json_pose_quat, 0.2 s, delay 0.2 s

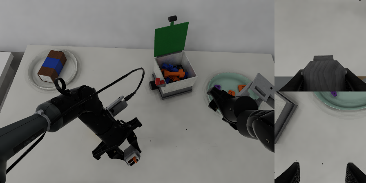R 358 -173 151, 40 10 -91, -54 -78 -32, 49. L 244 60 92, -26 -53 -81, 60 -75 29, 39. Camera 89 31 688, 50 4 -86, 7 -100 0
{"right": {"position": [0.358, -0.173, 0.151], "rotation": [0.116, -0.927, 0.311, -0.177], "gripper": 0.049}, "left": {"position": [0.244, 0.060, 0.092], "rotation": [0.226, 0.910, 0.276, -0.213], "gripper": 0.039}}

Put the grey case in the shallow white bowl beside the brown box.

{"right": {"position": [0.429, -0.250, 0.107], "rotation": [-0.017, -0.926, 0.183, -0.330], "gripper": 0.050}, "left": {"gripper": 0.000}}
